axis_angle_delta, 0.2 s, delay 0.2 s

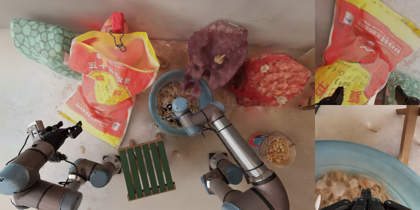R 348 -68 159, -34 -5 -94, -17 99 1, 3. L 374 486 438, 48 -1 -88, 2 100 0, 87. Camera 420 72 1095, 5 -2 -100, -2 -100 1

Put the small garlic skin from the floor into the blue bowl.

right position: 0.1 -0.1 -2.1; rotation: -0.66 0.13 0.74 0.3; gripper: 0.3
